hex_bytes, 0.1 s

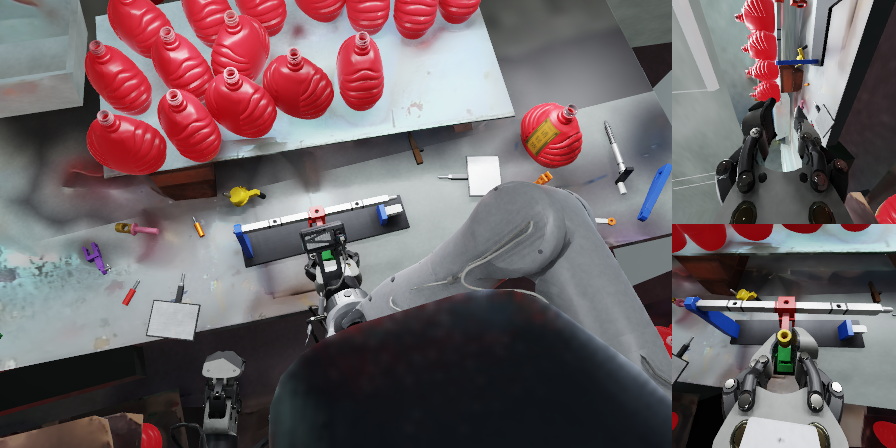R -22 920 276, -27 47 84, 96 5 28, 17. L -174 891 67, 0 17 99, 3 98 -17, 23. Camera 1042, 0 95 32, 100 0 0

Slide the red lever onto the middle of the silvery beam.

800800800800800800BE8800800800800800800CCB
